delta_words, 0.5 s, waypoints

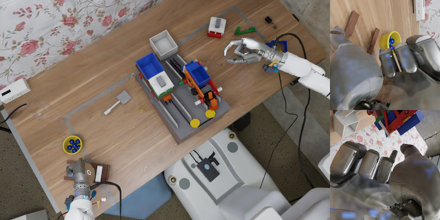R 238 942 443, -87 26 -41, 42 0 -91, 12, tips -57 -150 233, -54 -168 233, -29 -143 139, -8 -143 134, 11 -149 126. L -374 1144 16, -78 62 7, 10 1 100, 91, tips -78 117 219, -80 226 220, -33 153 124, -12 156 120, 8 161 112. Camera 1205, 0 97 24, 100 0 0

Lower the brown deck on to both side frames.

R right 0 open 2t500500500i500500500 L left 19 down 34 away 6 tipaway 1 cw 1 open 3t500501500i500499500m500500500
